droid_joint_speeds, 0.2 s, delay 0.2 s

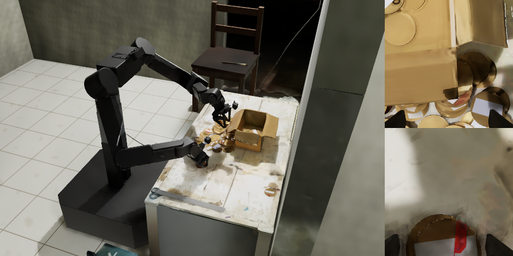R joints -34 27 44 -82 -42 24 63, 467 -104 20, 25 41 -88, 84 -54 -1, 67. L joints 50 -23 -58 92 40 49 -81, 532 119 132, 44 -4 -90, -9 -100 1, 67. Camera 899 -1472 1210, -27 78 -56, 94 33 0

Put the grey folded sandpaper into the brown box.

[0.13, 0.27, -0.23, -0.26, -0.09, -0.14, -0.14, 0.32, -0.10, 0.10, -0.22, 0.21, -0.21, 0.31, 0.02, 0.32]
